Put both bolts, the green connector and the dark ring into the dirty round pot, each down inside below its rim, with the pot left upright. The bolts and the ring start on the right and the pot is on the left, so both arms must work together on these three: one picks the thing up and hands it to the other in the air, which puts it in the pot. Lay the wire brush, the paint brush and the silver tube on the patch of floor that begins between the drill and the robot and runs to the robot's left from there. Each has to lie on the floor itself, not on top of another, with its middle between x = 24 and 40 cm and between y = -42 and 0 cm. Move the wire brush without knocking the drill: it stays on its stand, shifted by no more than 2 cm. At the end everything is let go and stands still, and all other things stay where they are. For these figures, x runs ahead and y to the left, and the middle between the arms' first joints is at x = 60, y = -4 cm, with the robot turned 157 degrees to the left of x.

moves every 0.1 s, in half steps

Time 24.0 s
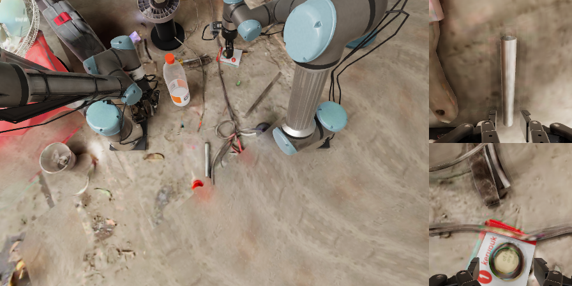C574 R520741433500600500493500600072 L430744354515586451599489512035

R501540502 L495436522
R500524500 L498398546494480505500
R500512500 L500370564489460510500
R500506500499500498460 L509368578482436518500
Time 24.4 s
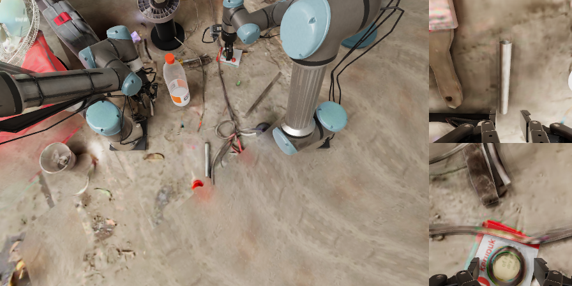C574 R520745434500600500493500600072 L430734359517585450598491519034

R502504499499500498460 L518376587477416522500
R502500499500500500460 L524386591473404527500
L530396594471398527500
R500498500500500500460 L535402594470394530500
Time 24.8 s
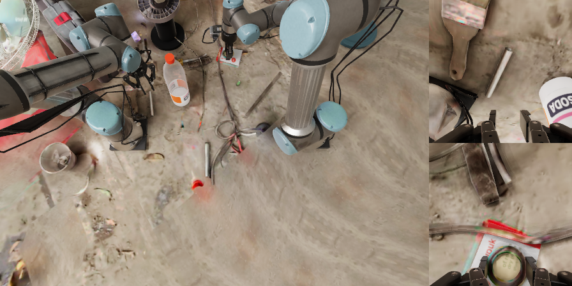C574 R520745433500600500493500600051 L433720369528582450584505554034

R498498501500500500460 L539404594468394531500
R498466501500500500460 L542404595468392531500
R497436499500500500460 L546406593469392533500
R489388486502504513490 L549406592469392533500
